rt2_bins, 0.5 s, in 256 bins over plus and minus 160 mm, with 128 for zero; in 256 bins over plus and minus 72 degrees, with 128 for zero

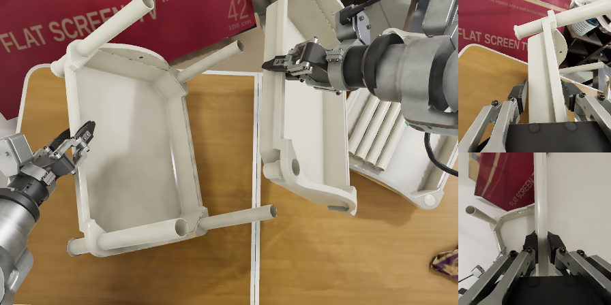R 515 61 344, 30 62 -73, -14 -73 -67, 15. L 431 376 256, 77 -14 -63, 19 -88 43, 45. Camera 284 118 841, 20 0 -98, 4 -100 0

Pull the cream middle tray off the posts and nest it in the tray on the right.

0 150 80 80 95 130 117 255 122 119 93 99 121 129 193
